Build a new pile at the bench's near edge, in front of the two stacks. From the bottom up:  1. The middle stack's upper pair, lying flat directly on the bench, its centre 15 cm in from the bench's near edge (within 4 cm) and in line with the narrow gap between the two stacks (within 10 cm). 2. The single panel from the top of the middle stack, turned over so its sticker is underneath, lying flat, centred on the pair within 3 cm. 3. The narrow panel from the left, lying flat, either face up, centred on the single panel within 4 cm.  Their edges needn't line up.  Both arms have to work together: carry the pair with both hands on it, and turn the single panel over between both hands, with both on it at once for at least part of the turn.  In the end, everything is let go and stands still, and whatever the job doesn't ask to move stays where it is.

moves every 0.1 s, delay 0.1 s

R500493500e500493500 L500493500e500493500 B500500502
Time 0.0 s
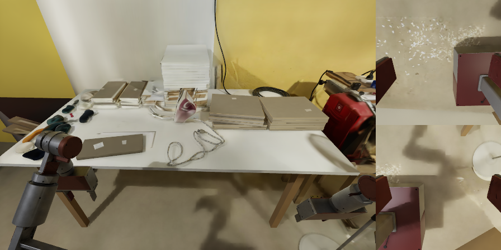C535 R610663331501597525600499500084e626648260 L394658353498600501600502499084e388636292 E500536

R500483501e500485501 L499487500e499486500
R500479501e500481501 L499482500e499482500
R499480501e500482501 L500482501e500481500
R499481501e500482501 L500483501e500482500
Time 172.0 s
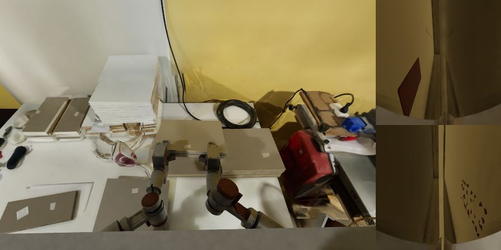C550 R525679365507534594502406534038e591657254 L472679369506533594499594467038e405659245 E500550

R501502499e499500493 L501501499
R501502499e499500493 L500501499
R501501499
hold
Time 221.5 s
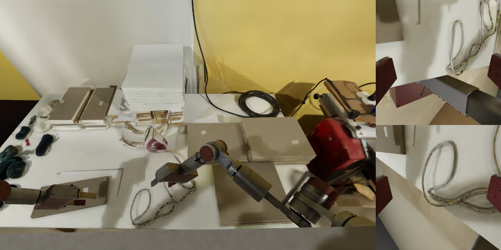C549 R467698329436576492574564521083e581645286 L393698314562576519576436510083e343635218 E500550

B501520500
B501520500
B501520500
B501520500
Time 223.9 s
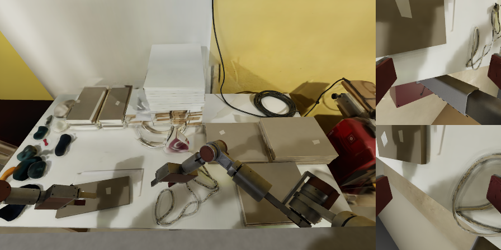C550 R464701327436576493574564521083e578648283 L390701312562576519576436510083e340638216 E500550

B501520500
B501519500
B501519500
B501519500
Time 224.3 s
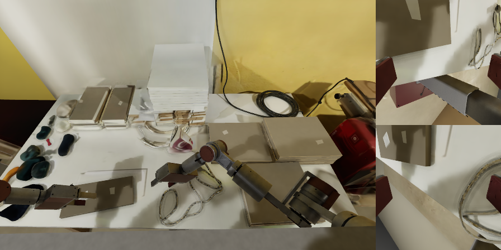C549 R466694332436576493574564520083e580642287 L392694317562576518576436510083e341632221 E500550

B502520500
B502520500
B502520500
B501520500
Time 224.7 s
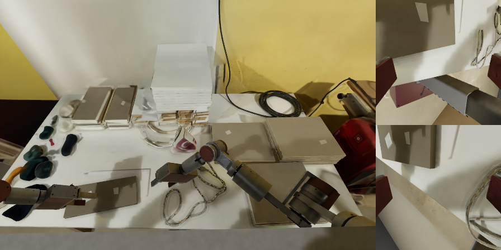C550 R467698327436576493574564520083e581645281 L393698312562576518576436509083e342636217 E500550

B501520500
B501520500
B501520500
B501520500
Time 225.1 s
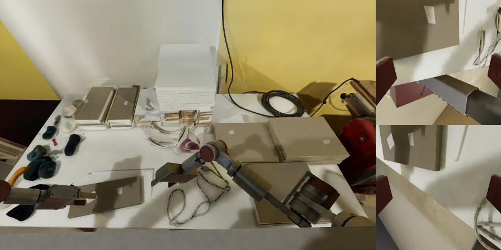C549 R467699329436576493574564521083e581646285 L393699313562576519576436510083e343636218 E500550

B501520500
B501520500
B501520500
B502520500
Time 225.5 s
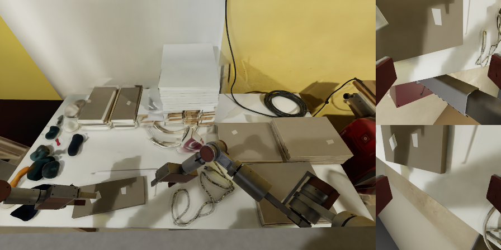C550 R466697327436576492574564521083e580644283 L392697311562576519576436510083e342635216 E500550

B502520500
B502519500
B501519500
B501519500
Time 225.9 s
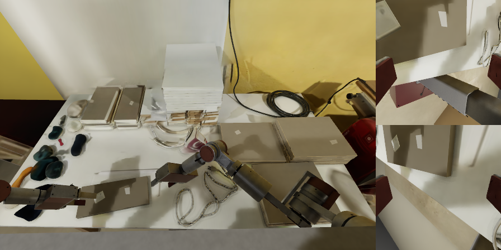C549 R464696330436576493574564520083e578643285 L390696315562576518576436509083e340633220 E500550

B501520500
B501520500
B501520500
B501520500
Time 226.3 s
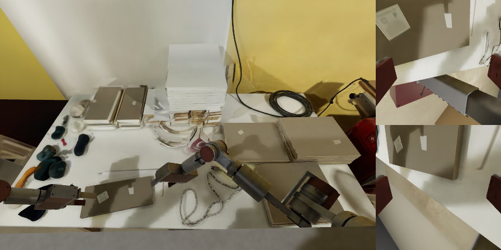C550 R469698328436576492574564521083e584645284 L396698312562576519576436510083e346636216 E500550

B501520500
B501520500
B501520500
B502520500
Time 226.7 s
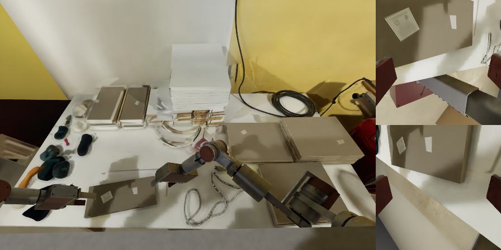C549 R468699329436576492573564522083e583646286 L394699312562576519576436511083e346637216 E500550

B502520500
B502520500
B501520500
B501520500
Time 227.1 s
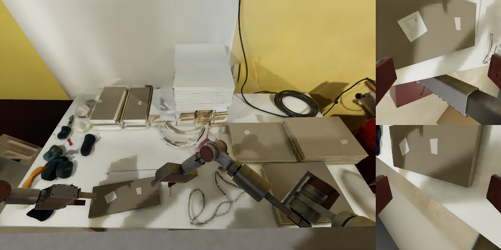C549 R465697330436576493574564520083e579644285 L391697315562576518576436509083e340635220 E500550

B501520500
B501519500
B501519500
B501514500
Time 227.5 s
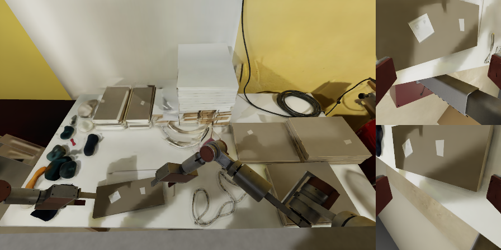C550 R460697328436576492574564521083e574644285 L386697312562576519576436510083e337634216 E500550

B501510500
B501506500
hold
hold
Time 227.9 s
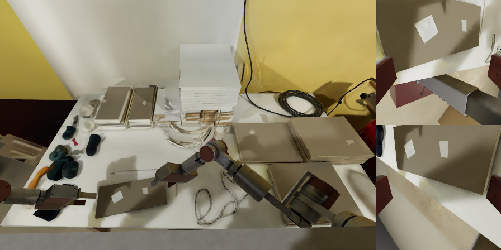C550 R466695327436576493574564521083e580642283 L392695312562576519576436510083e343633216 E500550

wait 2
R499508502501500500500 L499507503
R497515505502500500500 L498514506
R495526508504501501500 L498525512500501500500
R493535510506501502500 L497534516
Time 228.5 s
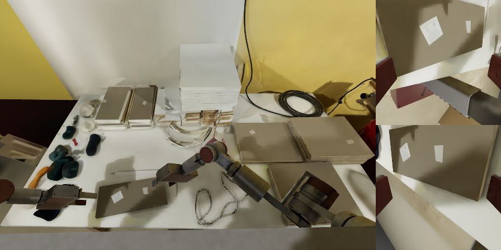C550 R466700330436576495574564523083e579642283 L391700313562576519576436510083e344634218 E500550

R493537508505501501500 L498534515
R494534507504501501500 L499532513
R495527504 L500527508
R497522500 L501521503e512508508
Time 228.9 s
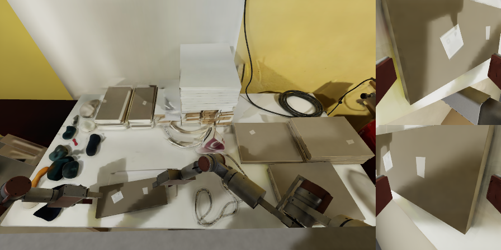C550 R464715334434575502573563527083e575642280 L390714319562576518576436509083e347637225 E500550

R498516499 L502517501e511507505
R498513499 L503514501
R499509500 L502509501
R499506500 L501506501
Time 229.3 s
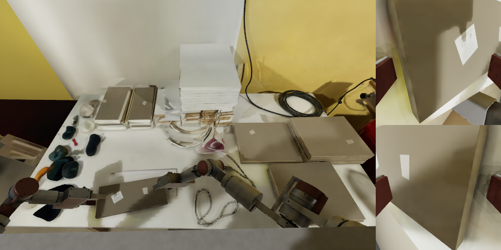C550 R463722334434575502573563527083e572642279 L391721319562576518576436509083e350640227 E500550

R498503499 L502503501
R497500499 L503500501
R495499499 L505499501
R494500499 L506500501
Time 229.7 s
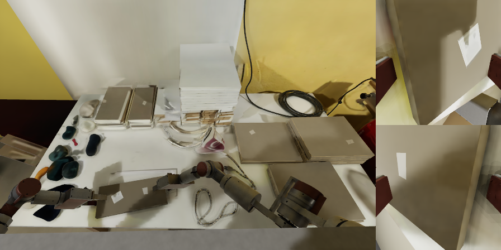C550 R462723333434575501573563526083e570642279 L392722319562576518576436509083e351640228 E500550

R494499499 L506500501
R494499499 L505499501
R495499499 L504499501
R496500499e499497505 L504499501
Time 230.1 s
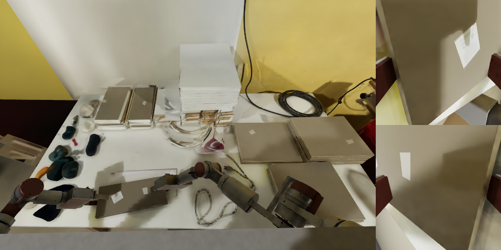C550 R460723333434575501573563526083e568641279 L393723319562577518577436509083e352641228 E500550

R497500499e500497505 L504499501
R497499500 L504500500
R500500500 L500500500 B500500500
R500500500 L500500500
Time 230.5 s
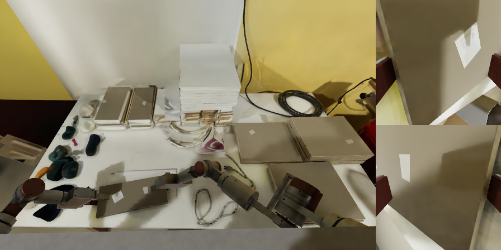C550 R461723334435576502573563526084e569640280 L394723320562577518577436510084e352641228 E500550

R503499501
R504499501
R502499500
hold
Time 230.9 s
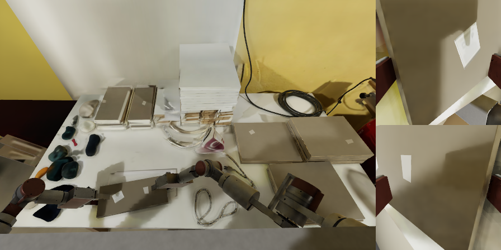C550 R461723334434575502573563527083e569640280 L394723320562577518576436509084e353641228 E500550

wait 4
R500499500 L500498500
R499498500 L500498500
R499498500
R499499500
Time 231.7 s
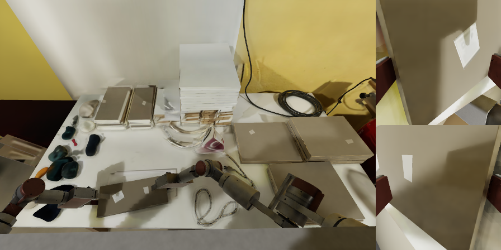C550 R461722334434575502573563527083e570641280 L395722320562577518576436509084e353641228 E500550

R498500500
R498500500
R498499500
R498499500
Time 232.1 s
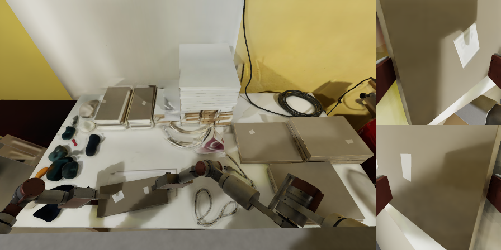C550 R461723334434575501573563526083e569641280 L395722320562576518576436509084e353641228 E500550

R498499500
R498499499
R498499499
R498499500
